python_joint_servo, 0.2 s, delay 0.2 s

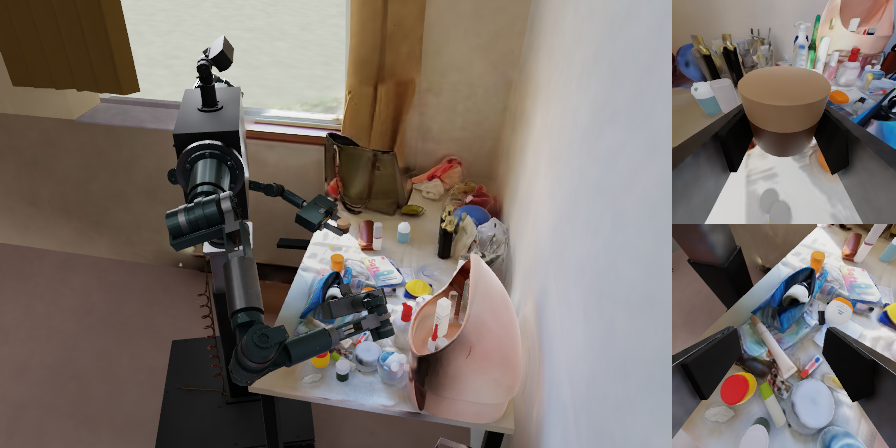R joints -74 20 55 -108 114 71 -87, 313 -317 161, -15 71 -69, 98 21 1, 69. L joints -52 -91 126 -122 -9 18 32, 382 119 111, 75 -60 -26, -63 -78 0, 44. Camera 149 -1369 1162, 11 82 -56, 99 -14 0
right.servo_j([-1.283, 0.344, 0.956, -1.876, 1.986, 1.237, -1.515])
right.gripper.move(0.069)
left.servo_j([-0.915, -1.590, 2.201, -2.124, -0.151, 0.310, 0.555])
left.gripper.move(0.044)

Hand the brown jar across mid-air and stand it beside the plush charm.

right.servo_j([-1.563, 0.070, 0.933, -1.775, 2.337, 1.122, -1.992])
left.servo_j([-0.757, -1.783, 1.976, -2.092, -0.113, 0.080, 0.562])
left.gripper.move(0.040)
